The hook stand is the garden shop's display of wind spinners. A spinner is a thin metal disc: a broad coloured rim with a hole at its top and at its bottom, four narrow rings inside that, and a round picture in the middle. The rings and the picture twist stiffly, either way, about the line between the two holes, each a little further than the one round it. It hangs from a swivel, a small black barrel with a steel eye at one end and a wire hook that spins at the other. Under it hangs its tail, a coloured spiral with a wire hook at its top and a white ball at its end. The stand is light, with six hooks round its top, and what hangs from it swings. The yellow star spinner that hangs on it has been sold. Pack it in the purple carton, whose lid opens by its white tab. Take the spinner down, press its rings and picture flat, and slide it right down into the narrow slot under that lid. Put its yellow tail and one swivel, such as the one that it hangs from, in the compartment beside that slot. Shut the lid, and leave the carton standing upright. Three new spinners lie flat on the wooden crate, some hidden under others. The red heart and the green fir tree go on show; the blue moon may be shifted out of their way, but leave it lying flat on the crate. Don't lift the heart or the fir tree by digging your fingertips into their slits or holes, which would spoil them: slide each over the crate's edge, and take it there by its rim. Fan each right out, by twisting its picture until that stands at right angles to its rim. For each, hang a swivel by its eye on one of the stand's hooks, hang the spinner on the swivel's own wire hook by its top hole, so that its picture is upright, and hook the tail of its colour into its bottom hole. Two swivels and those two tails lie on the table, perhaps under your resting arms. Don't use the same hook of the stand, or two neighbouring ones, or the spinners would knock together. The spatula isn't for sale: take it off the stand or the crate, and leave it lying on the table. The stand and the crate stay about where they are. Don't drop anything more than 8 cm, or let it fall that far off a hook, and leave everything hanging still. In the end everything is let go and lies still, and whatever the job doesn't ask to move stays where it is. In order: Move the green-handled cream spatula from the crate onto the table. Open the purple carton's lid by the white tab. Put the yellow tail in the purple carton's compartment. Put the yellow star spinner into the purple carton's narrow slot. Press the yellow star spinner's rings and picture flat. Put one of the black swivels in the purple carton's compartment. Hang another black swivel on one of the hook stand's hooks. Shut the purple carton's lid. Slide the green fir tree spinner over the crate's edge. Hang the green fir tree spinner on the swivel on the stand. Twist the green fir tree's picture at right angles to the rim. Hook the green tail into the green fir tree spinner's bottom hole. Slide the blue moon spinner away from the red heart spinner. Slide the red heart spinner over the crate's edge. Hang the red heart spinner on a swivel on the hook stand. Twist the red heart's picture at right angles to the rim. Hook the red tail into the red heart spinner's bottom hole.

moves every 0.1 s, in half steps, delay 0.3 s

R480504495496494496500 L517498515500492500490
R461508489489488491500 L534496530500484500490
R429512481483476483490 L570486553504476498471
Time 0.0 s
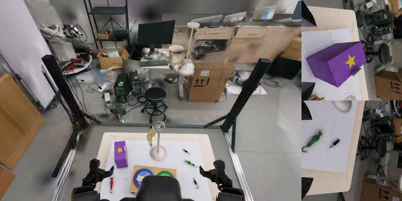C545 R593770364482557580597499523095e588758242 L423772367522559577596501472095e425761247

R404514476479468479490 L587482568506466498475
R394512473476466478485 L605478577506466496463
R396514473485462479489 L605478577506468496474
R435504486487480485493 L571486547504484496484
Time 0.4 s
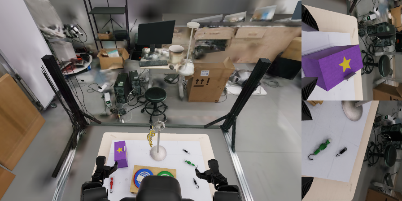C545 R583773361478567571594494534091e596755245 L430773374507560580599502490076e433765256

R437508482479484483490e620406640 L540490533502480500484e499502542
R427508481472478474492e622380702 L538492536502478498488
R396506467464466466488e609354755 L524496524500486498492
R378502450457458459491e576344794 L513500511
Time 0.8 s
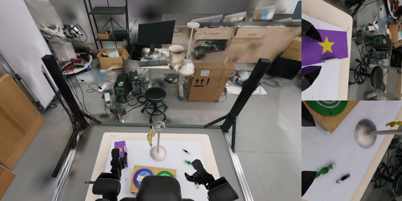C545 R565776356472576559584489554077e609750257 L446770385494558582600501507044e447769270

R385506435451458449487e527344811 L502500504e476500506
R399512427444456438491e477342816 Le468498502
R415518429443456428487e428340809 L494502500
R428524439447452419491e383334794
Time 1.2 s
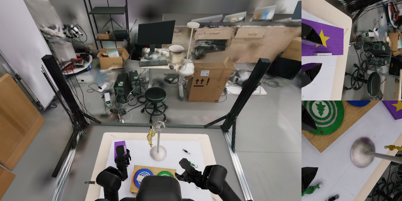C545 R544779356465580549573490568065e616743279 L450769389488557581599500515035e447769275

R433530450452450417487e341334767
R436532466460448416490e305338727 Le468498502
R453528487473458430490e317358667 Le460496503
R468520504487472451494e352392598 L496504502
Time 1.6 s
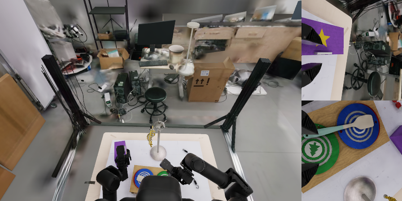C545 R520780344467592521553499585052e607732313 L450769389488557581599500515035e443769275

R489510513499490480500
R500504506
R502502504
hold
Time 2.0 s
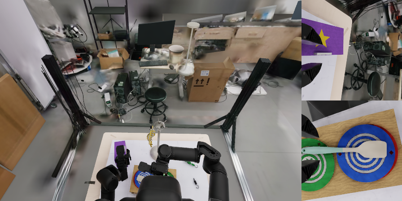C545 R510784339499600500531500595041e580711340 L449769389488557581599500515035e439768275

hold
hold
hold
R500512500 L498506506
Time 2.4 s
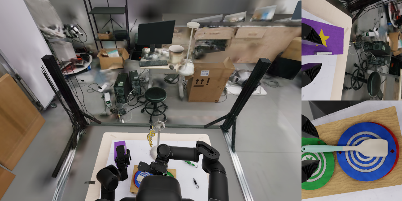C545 R510785340500600500531500595041e578711341 L449769389488557581599500515035e438768275

R500524500 L497512514
R498542496498498500495 L496520524500498500495
R498552496498498500495e494518496 L494526532500498500495e453490515
R498548494498500500490e496506498 L496526530498500500486e445488518
R502536500502500500492 L494524526498500502488
R500526498500500500491 L499514518500500500488
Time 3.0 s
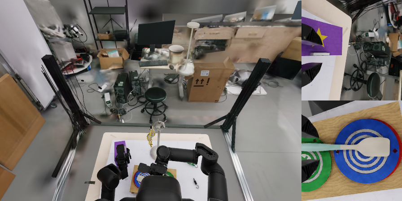C545 R510791340500600500530500595039e578715340 L449772393487557581599499516033e436768276

R500520494498500500494 L499510512500500500493
R498510500500500500471e498486506 L498504506500500502480e480494505
R498502498500500500473e499480508 L500502502500500502483e482494503
R502502500502500498482 L500500500500500500490
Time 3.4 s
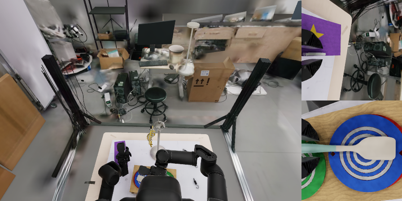C545 R510798340500600501530499596029e577717339 L448776397487558581599500516019e429766279

R504504498500500498485
R504504500500500500485
R504502500500500500485
R504502498
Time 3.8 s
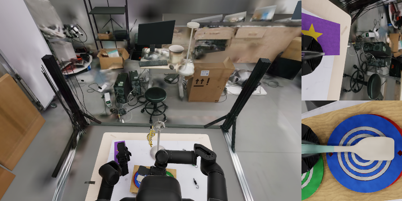C545 R509799340500600501530499595017e577715340 L448776398486557581599500516005e427766279

R504502498
R504504500
R504504500
R504502498
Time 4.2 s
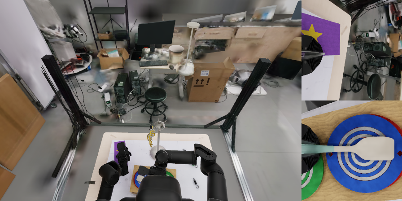C545 R509799340499600501530499596017e577715340 L448776398487557581599500516005e427766279

R504502498
R504504500
R504504500
R504488498 L498496500501500492496
R504474498 L498490500503500484496
R508452503 L494482498504500474496
R514442503e515428513 L490478497506500466496e482496477
R544454501502498500490e542436503 L488476497505500462496e476494474
R574468497 L484478497506500464496
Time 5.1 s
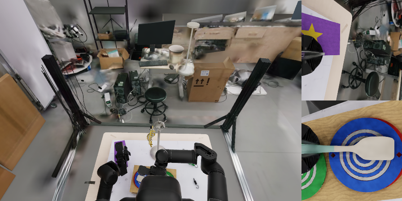C545 R509795339500600500530500596017e578712340 L448774398491557582598491516005e427766278

R599486487500496498490 L480480497506500464496
R609494483500492500490 L480482497506498464496
R611498481500494500490e603490449 L478482495506498464496e482492471
R609496479498496500490e598488439 L478482495505500462496e474490472
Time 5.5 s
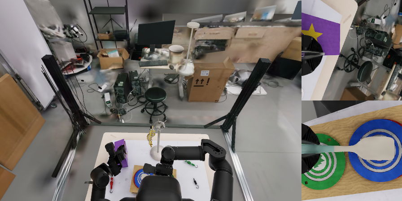C545 R520787339500600501528499596017e588703339 L446769398508554584592464515005e424765273

R613494482500494500490 L474488496506500464496
R611496483500494502490 L474488496506498464496
R609496481500494502490e596464403 L472488496506498464496
R613492480502492500490e594452383 L472490496506498464496e482490477
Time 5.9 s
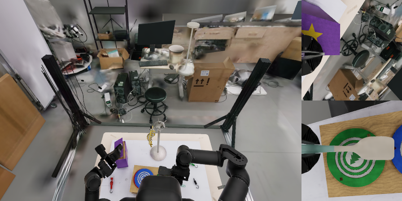C545 R544786336501600500523500597017e608702328 L442765397522546586578439512005e422764268

R615502474500492500490e589452364 L472492496505498462496e476488478
R616510466498490500490e582460340 L472494496506500464496
R613532454498486500490e569486325 L470496496506500464496
R613552444496482502490e555514306 L470498496504500464496
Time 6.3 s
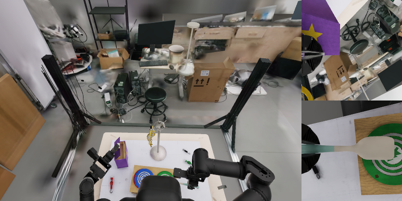C545 R565786334500600501520499598017e625698310 L437762396533534588558419509005e421764264

R606578431494478502490e537530309 L470500496504498464496
R609600419494474498490e522530324 L470500496506498464496e487492489
R597614417492478495490e510520385 L470504496505500462496e481490489
R567614427490488495490e503514454 L470506496506500464496
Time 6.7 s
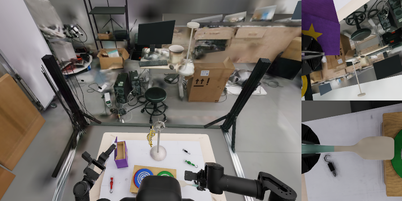C545 R580791333498600504515496599017e635696288 L432760395541520589534406506005e420763262

R527582458492498499490 L472508496506500464496
R504554494 L472508496505500462496
R502536496 L472512498505500462496
R502522496 L474512498506500464496e488496507
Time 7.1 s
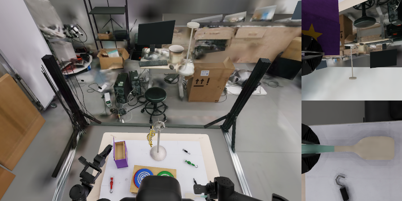C545 R594810323500600501504499600017e637699272 L426760394544504590507400501005e418762261

R500510498 L476514498504498464496e489496509
R498504496 L476516498504500464496
L482514499504500470496
L488512501503500478496
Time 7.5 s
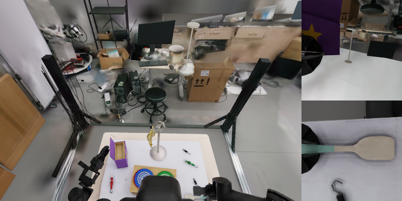C545 R595816322500600501503499600016e637700277 L420762393542487590479402496005e417762262

L494508500501500490496
L500504502
hold
hold
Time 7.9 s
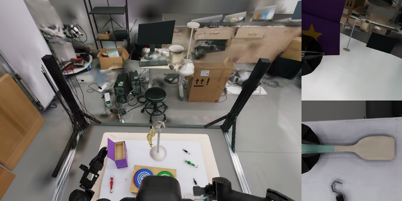C545 R594817322500600501503499600016e637700277 L417764393539477589460408494005e417762264

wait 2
R500500500500500500515 L500502502500500500520
R500500500500500500515 L500502500500500500520
R500500500500500500512 L500500500500500500516
R500500500500500500505 L500498500500500500507
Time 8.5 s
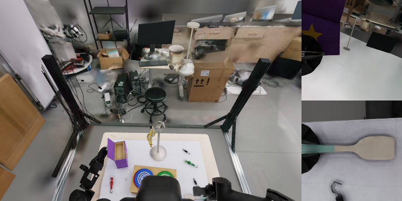C545 R594817322500600501503499600017e637700277 L417764393539477589460409494006e417762265

hold
hold
hold
hold
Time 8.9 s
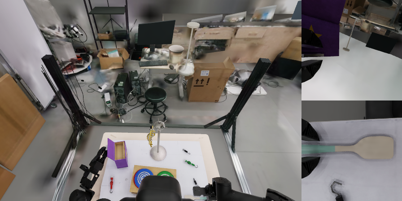C545 R594817322500600501503499600029e637700277 L417765393538477589460409494023e417762265

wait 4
R500486500 L495504486
R500474500 L488506475
R500452504 L481510457500500504506
R501434508 L478512443503498508506
R495428514 L492510440503496522506
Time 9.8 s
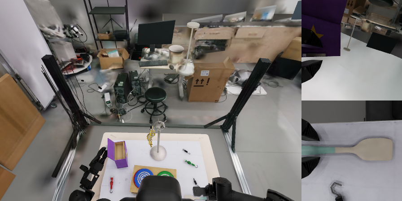C545 R594815321500600500503500600029e637699276 L417765391539477589460409494023e417762263

R491428519 L506502441506494534500
R488428525502502500509 L516490443511492543500
R486430529502502500509 L520490445511490547500e525482422
R488446527504500500509 L522486444511490549500e521474418
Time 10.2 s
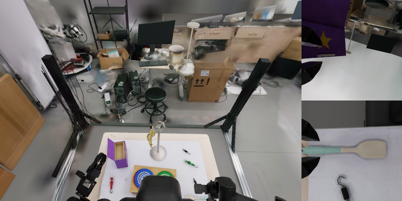C545 R594803322500600499503501600029e637698268 L415767381540480589471405491029e417760255

R491464521504500500505 L528490442509492549500
R497482510 L533492452509492547500
R498492506 L536492462511492547500e526468434
L542492473511494545500e518466441
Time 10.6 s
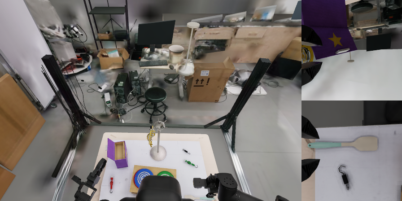C545 R591791326500600500504500600038e637698267 L419765369540487591507402483030e422757240

L557502480507496544500
L564502494509494540505
L567502506511494539505e522486474
L573504519511494537500e505490488
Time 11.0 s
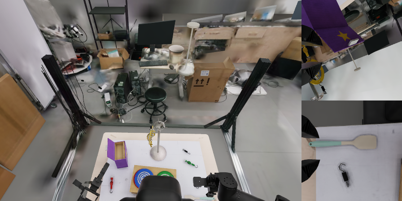C545 R591790327500600500504500600040e637698267 L427764363538495592542412478030e429751228

L584512525506496536500
L593512538508496532500
L594510552510496531500
L598512558508496532500e493532547
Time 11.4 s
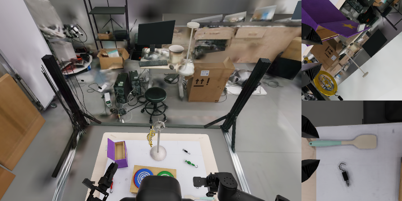C545 R591789327500600500504500600040e637698267 L440766365534500594568431476035e434750225

L598514560508496532500e480534555
L604516557508500532500
L602516559508498532500
L600514561508496532500e505538580
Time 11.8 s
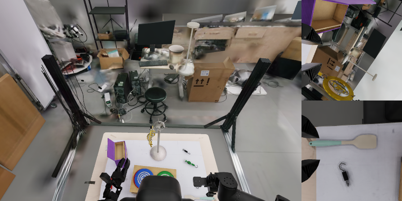C545 R591789327500600500504500600040e637698267 L458770375529504596584452477035e438756231

L600514561508496532500e498536588
L602516561510498533500
L602516561508498532500
L581512549506498524505e509518582
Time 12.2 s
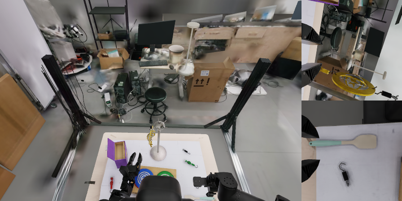C545 R591789327500600500504500600040e637698267 L477774387524506597595476478035e440763245

L559506536505500518505e491512571
L531504520503502512500
L513500507
hold
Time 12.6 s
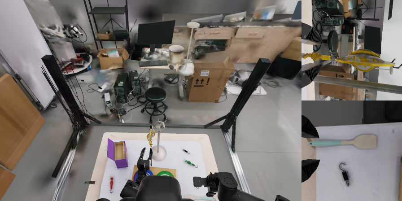C545 R591789327500600500504500600040e637698267 L494777398520506598598496480037e443768260

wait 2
L503502514
L504504524
L509506540500500500493e487502553
L509508551500500500493e483500569
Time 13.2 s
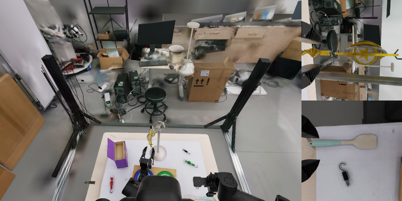C545 R591789327500600500504500600040e637698267 L497778400520506598598500480039e442768265

L511502549502500502490
L511500541502500500493
L508500530500500500494e485496543
L505498522e473494542
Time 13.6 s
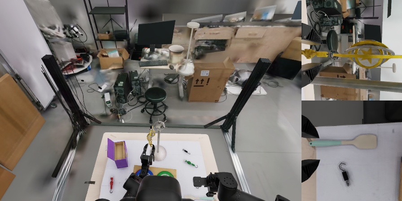C545 R591789327500600500504500600040e637698267 L498779408520506598598500480034e441769274

L505496512502502502472
L504498502502502500473
L500502500500500500482
L500502500500500500490
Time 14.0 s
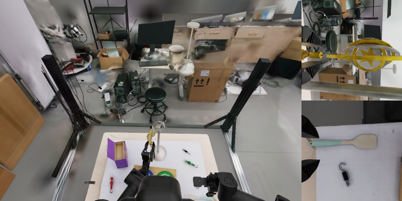C545 R591789327500600500504500600040e637698267 L499779413519506598598500481023e439768282

L502502500500500500490
L502502500500500500490
hold
hold
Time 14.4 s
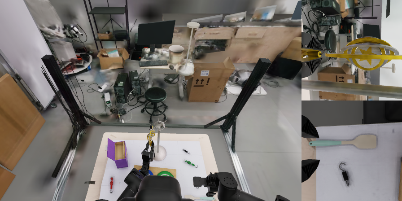C545 R591789327500600500504500600040e637698267 L499779413520505598598500480011e439768283

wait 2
L502500500497500490490
L506500498495500482490
L504498498494500474490e492498507
L504496498494500472490e489498509
L504494500494502474490
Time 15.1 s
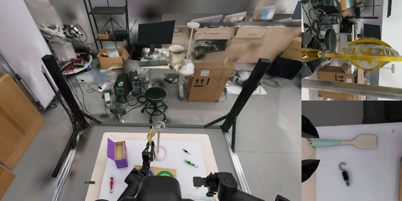C545 R591789327500600500504500600040e637698267 L500779413520505598598496480011e439768283

L504494500494502472490
L494494500495500478490
L488494501497498484490e477496512
L488492503499498492490e467492520
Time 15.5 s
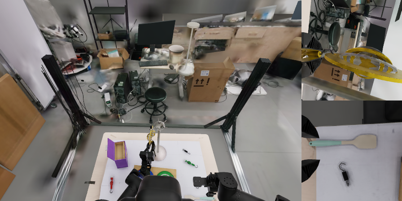C545 R591789327500600500504500600040e637698267 L501779413522506597595475480011e439768283

L490492505
L490492503
L488492503502500502490
L488492505502500506490e473492514
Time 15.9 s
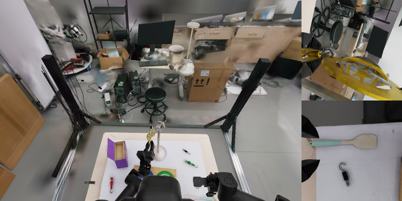C545 R591789327500600500504500600040e637698267 L499778413521506597592466482011e436767285

L486492505502500506490e469490516
L492488505502502504490
L496490500
L496492500
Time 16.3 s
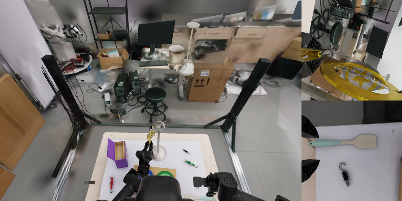C545 R591789327500600500504500600040e637698267 L497778414521506598593469482011e433766286

L498494500
hold
L500496500
hold
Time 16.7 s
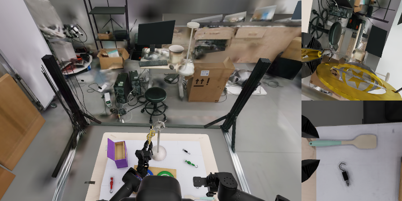C545 R591789327500600500504500600040e637698267 L496777414522506597594470481011e431766287

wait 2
L493502488
L486506477
L480510463500504506490
L473508456503508510490
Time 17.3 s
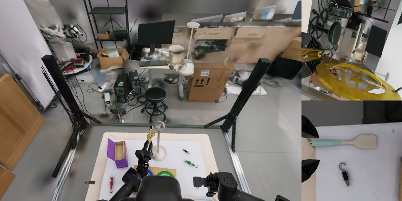C545 R591789327500600500504500600040e637698267 L496776414522506597593470481011e430765287

L472494466503520520490
L475480480504530530490
L469464492508534536490
L470458494508538536490
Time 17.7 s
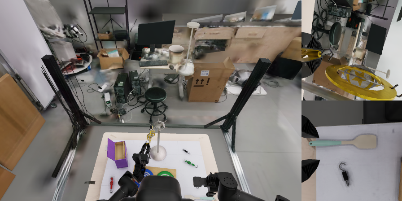C545 R591789327500600500504500600040e637698267 L492778407527507596594476476011e421763283

L468460494508538536490
L468458496508536536490
L470462496509536538490
L470458496511536537490e447434520
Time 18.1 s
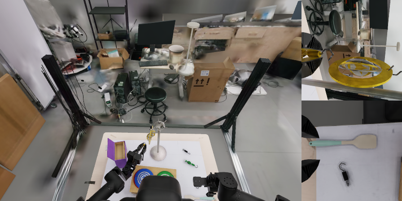C545 R591789327500600500504500600040e637698267 L486773404549513586587500451011e402752285

L468460496509536538490e457438517
L468460496508536536490
L466460498510536535490
L466464500509536538490
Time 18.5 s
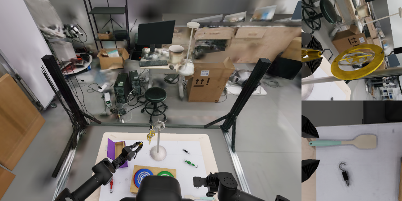C545 R591789327500600500504500600040e637698267 L480766401566525571566524429011e389737290

L464472500509536538490
L464476500509536538490
L464484500508534536490
L466486500508534536490
